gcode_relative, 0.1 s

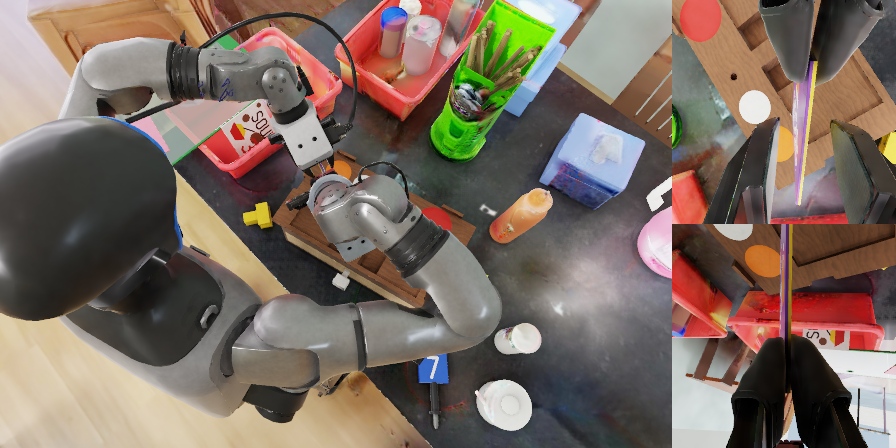R 241 -70 224, 49 31 -81, -75 63 -22, 3. L 261 -44 227, -15 -45 -88, -75 63 -19, 27. Camera -4 -202 809, 31 15 -94, 43 -90 -1

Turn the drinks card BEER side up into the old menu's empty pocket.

T1 G91 G1 X0.4 Y0.1 Z-0.6 A0.0 B0.0 C0.0 S0.0
T2 G91 G1 X0.4 Y0.4 Z0.7 A0.0 B0.0 C0.0 S27.5
